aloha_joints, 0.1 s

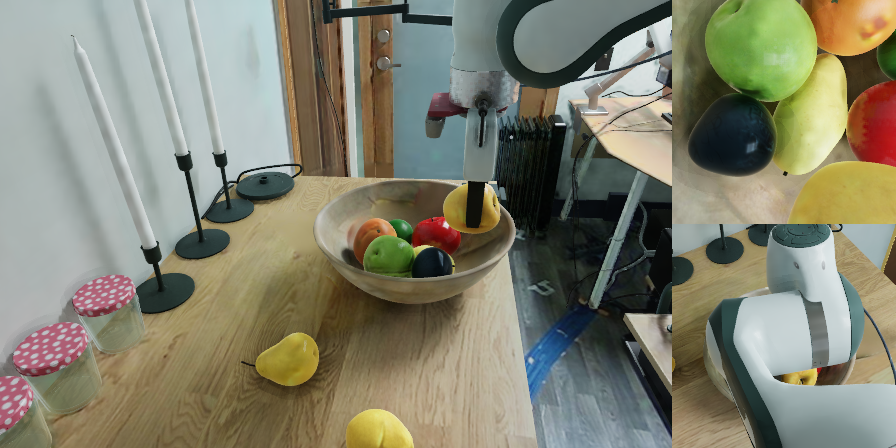R joints -14 -13 -11 -130 -4 118 28, 431 -218 157, 0 0 -100, -12 -99 0, 73. Camera 526 432 510, 15 -85 -51, -99 -14 -7
[-0.252, -0.226, -0.199, -2.264, -0.067, 2.063, 0.489, 0.91]

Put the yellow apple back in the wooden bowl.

[-0.257, -0.213, -0.205, -2.276, -0.068, 2.091, 0.483, 0.85]
